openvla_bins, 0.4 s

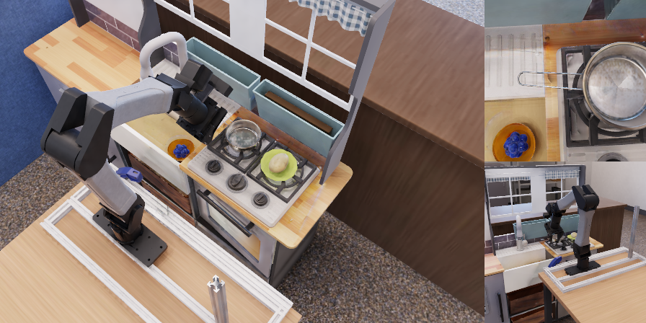R -108 -63 1135, 32 21 93, 74 56 -38, 47. Camera 982, 0 -55 -84

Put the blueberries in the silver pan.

96 120 142 126 132 137 161
